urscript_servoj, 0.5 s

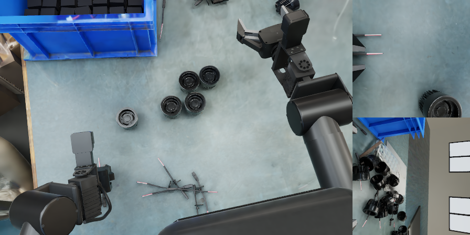R joints 0 -9 2 -90 -8 12 5, 573 -241 206, 96 12 -24, 13 -99 0, 107. L joints 18 29 -12 -114 59 62 41, 281 234 40, 33 1 -94, -6 -100 -3, 19. Camera 164 47 955, 24 -5 -97, -19 -98 0
servoj([-0.0048, -0.1654, 0.0391, -1.5623, -0.1428, 0.2036, 0.0947]) # right
rq_move(0) # right
servoj([0.3105, 0.5098, -0.2154, -1.9827, 1.0239, 1.0741, 0.7192]) # left
rq_move(209) # left

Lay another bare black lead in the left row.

servoj([0.0268, 0.4806, -0.6029, -2.0469, 1.0099, 1.5201, 0.8167]) # left
rq_move(207) # left
